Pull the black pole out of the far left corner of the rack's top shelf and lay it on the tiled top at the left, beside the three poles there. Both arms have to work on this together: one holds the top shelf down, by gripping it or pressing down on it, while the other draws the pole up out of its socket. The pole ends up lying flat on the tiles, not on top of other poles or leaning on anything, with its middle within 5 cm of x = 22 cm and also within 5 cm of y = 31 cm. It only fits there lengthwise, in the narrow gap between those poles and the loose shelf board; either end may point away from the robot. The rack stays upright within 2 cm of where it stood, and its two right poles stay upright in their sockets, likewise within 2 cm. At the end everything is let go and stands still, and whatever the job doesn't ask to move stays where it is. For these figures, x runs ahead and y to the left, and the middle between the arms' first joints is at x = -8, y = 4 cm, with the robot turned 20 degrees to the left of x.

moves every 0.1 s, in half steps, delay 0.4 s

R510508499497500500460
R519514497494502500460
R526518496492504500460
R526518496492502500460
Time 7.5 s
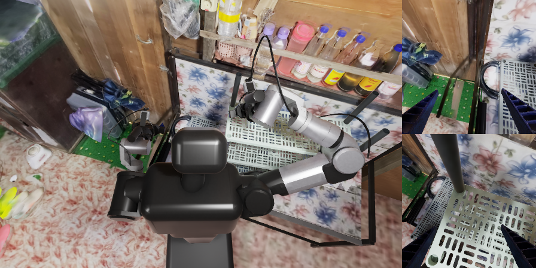C562 R548700384491583556599500517104e606655315 L436761408509557582599502488103e427758302

R521516497493502498460
R519516497493502498460
R521518497492502500475
R526520496492502500493
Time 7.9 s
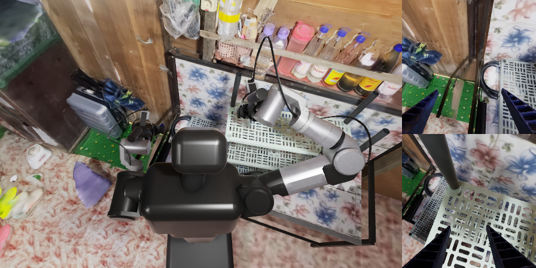C562 R552703384491585552599500516042e607656314 L436761408509557582599502488103e427758302

R524518497494502500500
R521518497494502500500
R521516497494502500500
R514510498
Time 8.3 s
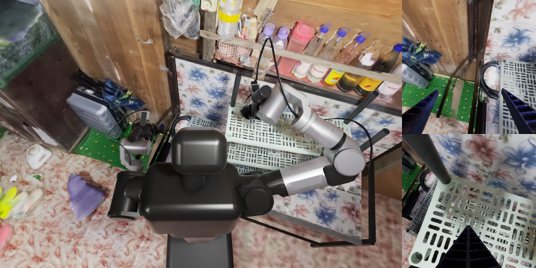C562 R556707383493588548599500516000e608657314 L436761408509557582599502488103e427758302

R510512499496502498500
R510516499
R511516498497502500500
R509514498496502501500
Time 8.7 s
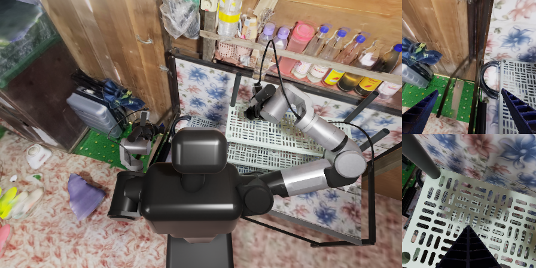C562 R559709382493589545599500515000e609659312 L436761408509557582599502488103e427758302

R507514499
R507512499
R509510498497500500500
R506510497
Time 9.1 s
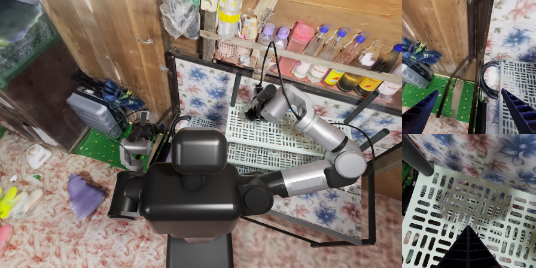C562 R561712382494590543599500514000e610659312 L436761408509557582599502488103e427758302

R504510499
R506510500499500499500
R507508499
R503508497
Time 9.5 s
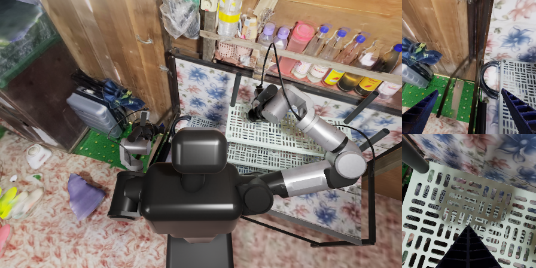C562 R562714382494591542599501514000e610660312 L436761408509557582599502488103e427758302

R502508496
R502510496
R503510497
R502510496
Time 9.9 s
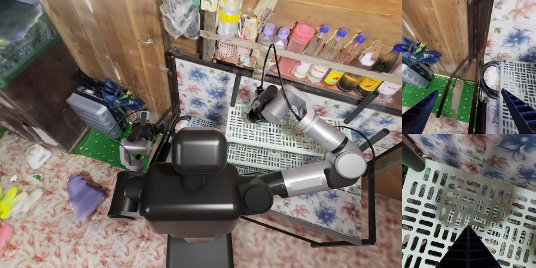C562 R563715382494591541599500514000e610660311 L436761408509557582599502488103e427758302

R502508496
R502508496
R503508497
R502508496
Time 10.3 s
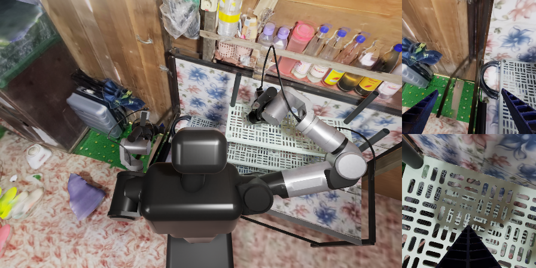C562 R563717381494591541599500514000e611661311 L436761408509557582599502488103e427758302

R502508496
R502508496
R502508496
R503508495
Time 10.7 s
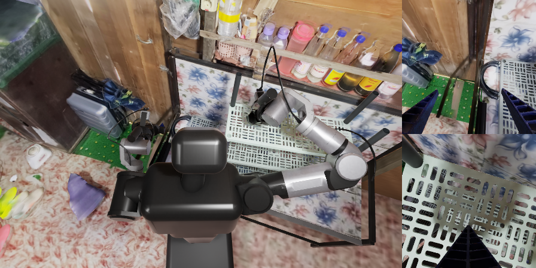C562 R563717381494590542599500514000e611661310 L436761408509557582599502488103e427758302

R503508495
R502508496
R502508496
R502508496 L521486503503508497460
R502508496 L542472505506514495460
R502508496 L563452508510522491471e461490519
R502508496 L583442509513528488490e446484527
R502508496 L585436508513528491500
R502508496 L588436505512528489500
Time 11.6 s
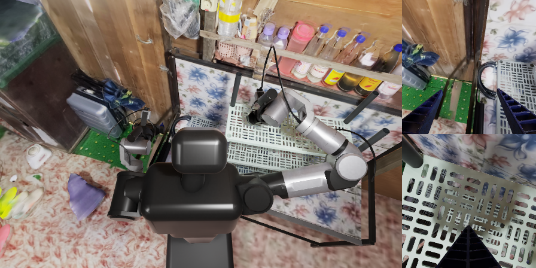C562 R563717381494590542599500514000e611661310 L440759409514555582599501483070e425758303

R503508495 L586432503513528488500e478484541
R503508495 L585434502513528488500e474482542
R502508496 L584436498512528489500
R502508496 L584434495512526489500
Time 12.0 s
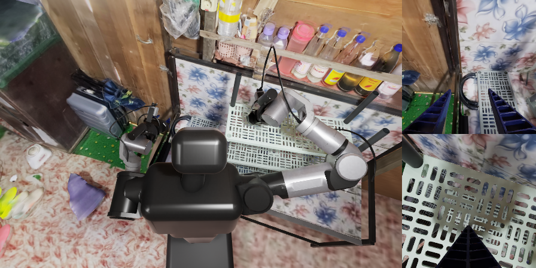C562 R563717381494590542599500514000e611661310 L458746410536546581593494463061e419755309

R502508496 L584432495512526489500
R502508496 L587434492512528489500e500480551
R503508495 L584434489512526489500e499478549
R503508495 L582436486510526491500
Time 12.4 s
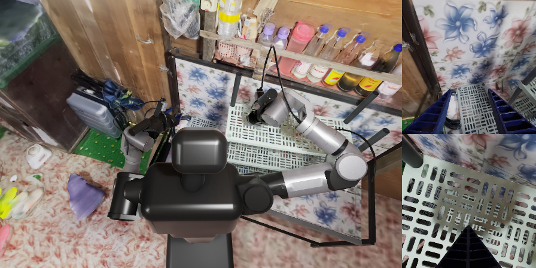C562 R563717381494590542599500514000e611661310 L476732410555535576582491444061e418752318

R502508496 L583434485512528489500
R502508496 L583434485511526488500
R502508496 L583436482509524489500
R502508496 L583434479512526489500e513468547
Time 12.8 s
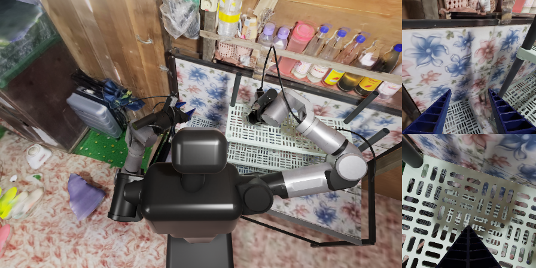C562 R563717381494590542599500514000e611661310 L494718407572524565569490428061e420749328

R503508495 L586438482512528489500e510466547
R503508495 L587446489512528489500
R502508496 L561464494507518493500
R502508496 L530486500503508497500e495482518
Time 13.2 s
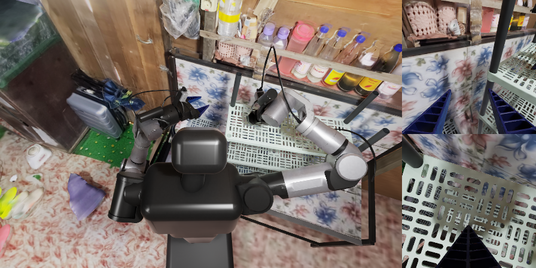C562 R563717381494590542599500514000e611661310 L511704403585511552553491415061e425744337

R503508495 L517492501503506497500e484484512
R503508495 L511498501501504499500
R502508496 L513496499501504499500
R502508496 L513494499501506499500
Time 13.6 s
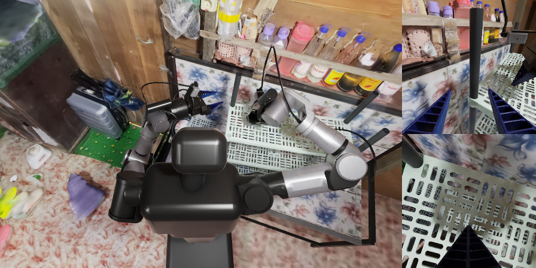C562 R563717381494590542599500514000e611661310 L524696402592504540540494409061e428740344

R503508495 L513494499e491488508
R503508495 L511496501501504499500e488488508
R502508496 L506500497
R502508496 L501502501
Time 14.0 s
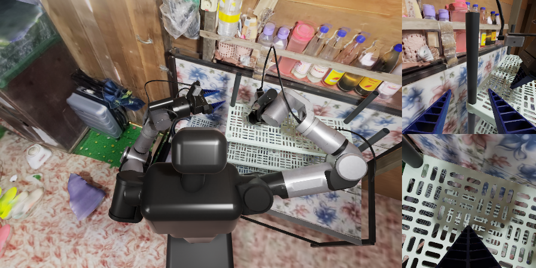C562 R563717381494590542599500514000e611661310 L526695402593502537537495407061e427737345

R503508495
R503508495
R502508496
R502508496
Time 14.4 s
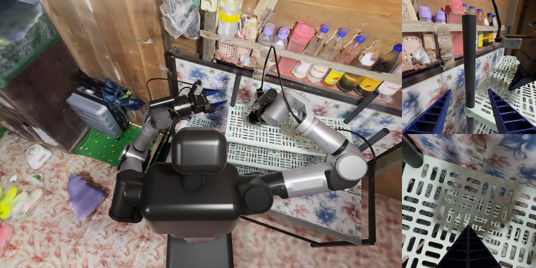C562 R563717381494590542599500514000e611661310 L527694402594501535535495406061e426736347

R503508495
R503508495
R502508496 L521498505500498500494
R502508496 L539498511500498500494
R503508495 L532500506
R503508495 L524502508500500500489
R502508496 L525500510500500500489e501484513
R502508496 L525500507500500500494e496482514
R503508495 L518502508
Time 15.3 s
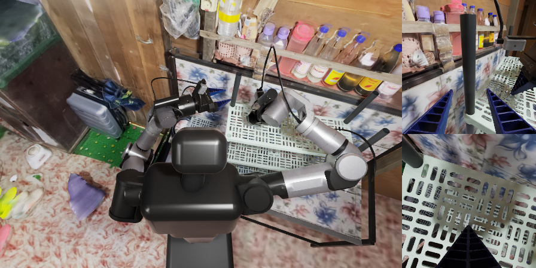C562 R563717381494590542599500514000e611661310 L533694403593502536536495407056e429735348

R503508495 L515502505
R502508496 L512500505500500500490
R502508496 L512500505500500500490
R503508495 L512500505500500500495e492486509
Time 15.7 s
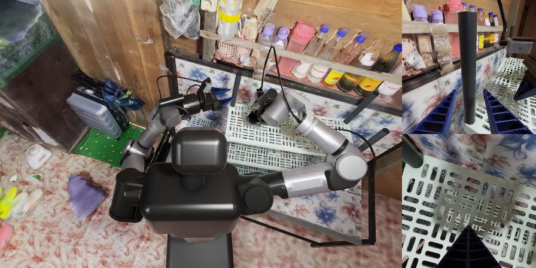C562 R563717381494590542599500514000e611661310 L537694405593502536536496407046e430733350

R503508495 L513500502e490484509
R502508496 L508502503
R502508496 L504500502500500500463
R503508495 L501500501500500500463
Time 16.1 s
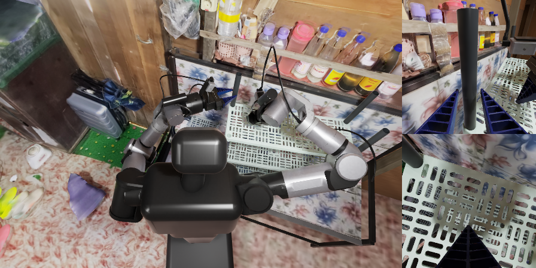C562 R563717381494590542599500514000e611661310 L540694406593501536536495407037e432731351

R503508495 L500500500500500500477
R502508496 L500500500500500500478
R502508496 L500500500500500500478
R503508495
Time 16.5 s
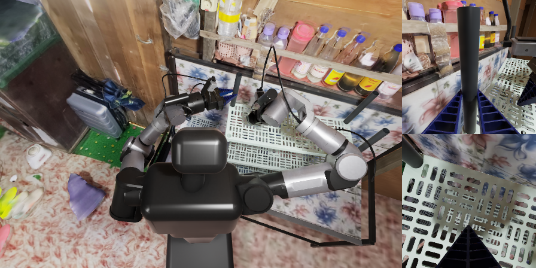C562 R563717381494590542599500514000e611661310 L541694406593502536536496407024e431730353

R503508495
R502508496
R502508496
R503508495
R503508495
R502508496
R502508496
R503508495 L500490500
R503508495 L500482500
R502508496 L499466501
R502508496 L499456501
R502508496 L486456499499498501490
R502508496 L473458497496496504490
R502508496 L454476487491494508490
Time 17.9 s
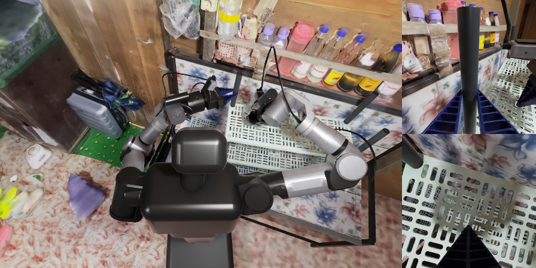C562 R563717381494590542599500514000e611661310 L541691406593502535535496407024e431728354

R502508496 L439498480485492513490e453474504
R502508496 L440506481488492513490e454476503
R502508496 L448518484491492514490
R502508496 L448536484486492515490
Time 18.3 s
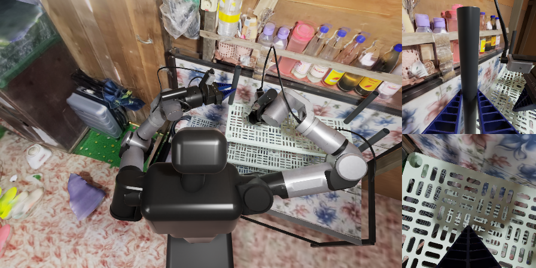C562 R563717381494590542599500514000e611661310 L535685405592507538538492408024e428722356

R502508496 L453540486485492513490
R502508496 L458546489487492512490
R502508496 L461556489488492511490
R502508496 L459558491488492511490
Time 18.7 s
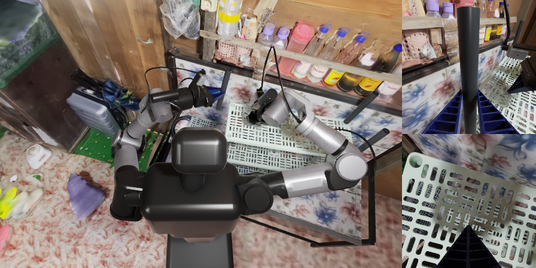C562 R563717381494590542599500514000e611661310 L524690402588522542545488412024e420719356

R502508496 L462560494488492513490
R502508496 L465562494486492515490
R502508496 L468562491485492513490
R502508496 L467562490485492513490
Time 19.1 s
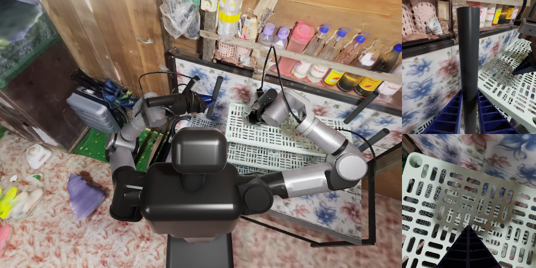C562 R563717381494590542599500514000e611661310 L515701400583533544551484416024e414720353

R502508496 L465564491486492515490
R502508496 L466564492485492513490e492518485
R502508496 L466564492485492513490e494520484
R502508496 L466562492487492512490
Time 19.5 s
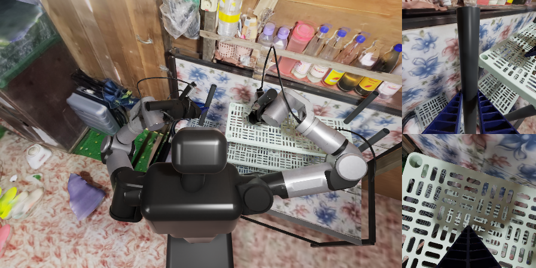C562 R563717381494590542599500514000e611661310 L508713398576546545558481421024e410722351

R502508496 L466562492488490513490
R502508496 L465564491486490515490
R502508496 L465564491485492513490
R502508496 L465564494485492513490
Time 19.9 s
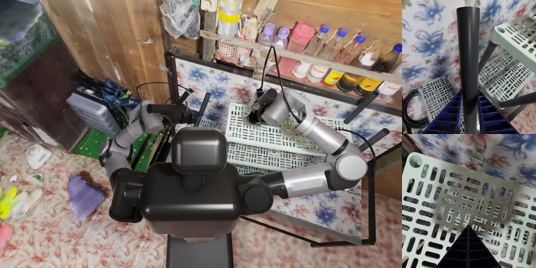C562 R563717381494590542599500514000e611661310 L501727397569558544564479426024e408724348

R502508496 L465564494485490513490
R502508496 L464564492486490515490
R502508496 L464566492486492515490
R502508496 L464566492485492513490
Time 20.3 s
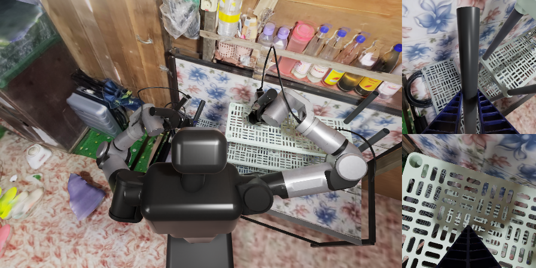C562 R563717381494590542599500514000e611661310 L493740395560569541571479433024e405726345

R502508496 L464566492485490513490
R502508496 L464564492485490513490
R502508496 L464564492484492515490
R502508496 L462564494485490516490
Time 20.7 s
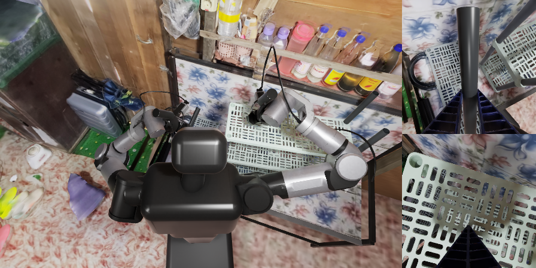C562 R563717381494590542599500514000e611661310 L486753393550578537577480439024e403727343

R502508496 L464564492486490515490e490494495
R502508496 L465564491485492513490e489494497
R502508496 L464564492486492515490
R502508496 L466562492486492515490
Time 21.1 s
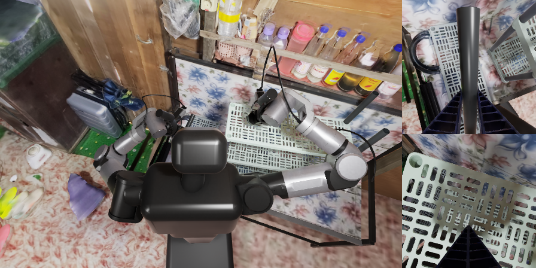C562 R563717381494590542599500514000e611661310 L479766392538587531583483446024e402729341

R502508496 L465564491485492513490
R502508496 L465564491485490513490
R502508496 L464564489485490513490
R502508496 L464564489485492513490e504498504
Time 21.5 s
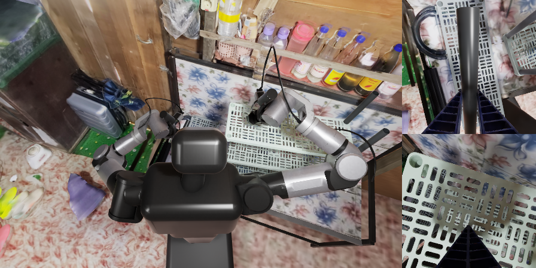C562 R563717381494590542599500514000e611661310 L472779390528593524587486453024e402729341

R502508496 L462564491486492515490e507498507
R502508496 L464562492486490515490
R502508496 L469562493486490515490
R502508496 L471564494486492515490
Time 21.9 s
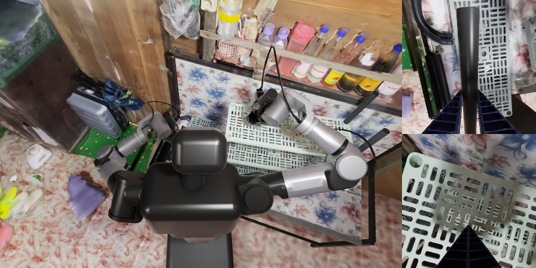C562 R563717381494590542599500514000e611661310 L464793388517597515591490460024e404730340

R502508496 L471564494486492515490
R502508496 L476564494490494509490
R502508496 L485560498496498504490
R502508496 L487552498497498503490
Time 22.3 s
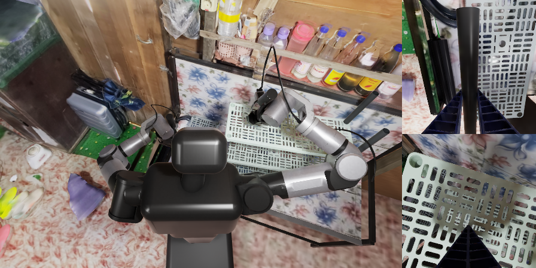C562 R563717381494590542599500514000e611661310 L457806386506600506594496466024e407732341

R502508496 L490542495
R502508496 L495528497499498501490
R502508496 L496524496
R502508496 L499522499
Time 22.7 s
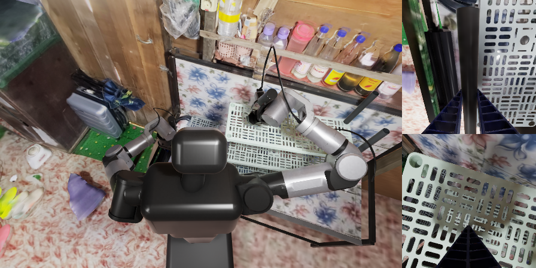C562 R563717381494590542599500514000e611661310 L454818386502600501595499469024e411734342

R502508496 L497522497
R502508496 L499518499
R502508496 L499516499
R502508496 L499514499
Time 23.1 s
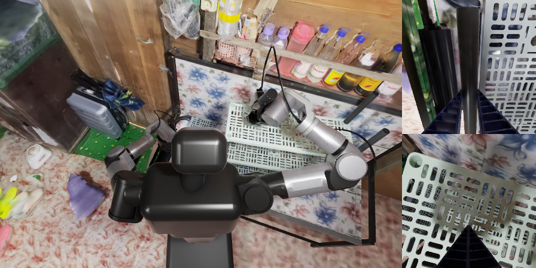C562 R563717381494590542599500514000e611661310 L453823386501600500595499470024e413736341

R502508496 L499514499
R502508496 L499514499
R502508496 L500510497
R502508496 L500506497
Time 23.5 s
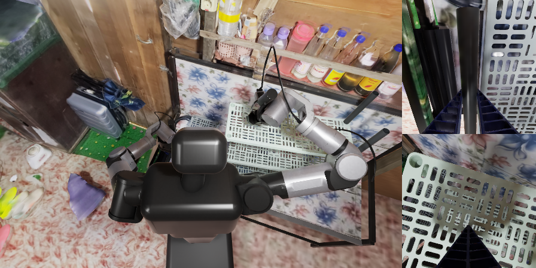C562 R563717381494590542599500514000e611661310 L453826386501600500595499470024e414737341

R502508496
R502508496
R502508496
R502508496
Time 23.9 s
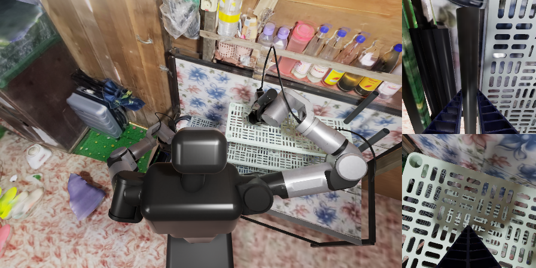C562 R563717381494590542599500514000e611661310 L453828386501600500595499470024e415738341

R502508496
R502508496
R502508496
R502508496 L496516501500500503490
R502508496 L496530501
R502508496 L496522501
R502508496 L496516501
R502508496 L499518501
R502508496 L501518499
R502508496 L499510499
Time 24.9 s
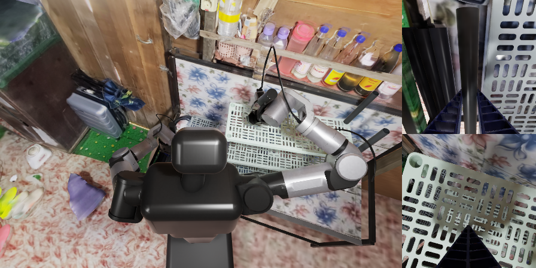C562 R563717381494590542599500514000e611661310 L453832386500600500595500470024e417739340

R502508496 L497508500
R502508496 L499510501
R502508496 L500508500
R502508496 L500504500
